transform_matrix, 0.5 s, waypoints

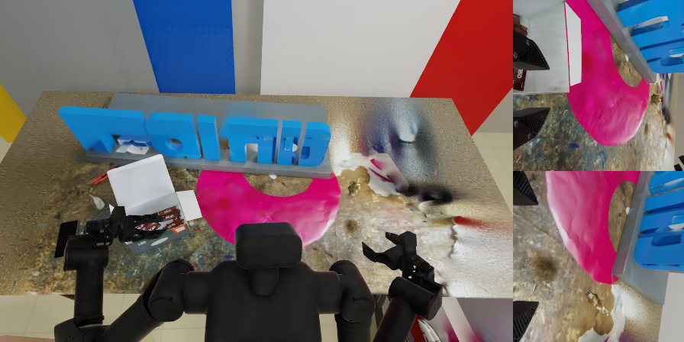R 266 -444 160, 75 31 -59, 38 -93 -1, 103. L 308 380 162, 33 -78 -53, -92 -38 -1, 45. Camera -156 29 1258, 55 -2 -83, 0 -100 2
right matrix: 0.547 0.380 0.746 0.266 0.218 -0.925 0.311 -0.444 0.808 -0.007 -0.589 0.160; gripper: 0.103
left matrix: 0.193 -0.924 0.330 0.308 -0.493 -0.382 -0.782 0.380 0.849 -0.012 -0.529 0.162; gripper: 0.045

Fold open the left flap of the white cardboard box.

left matrix: 0.203 -0.920 0.335 0.298 -0.484 -0.391 -0.783 0.389 0.851 -0.003 -0.525 0.155
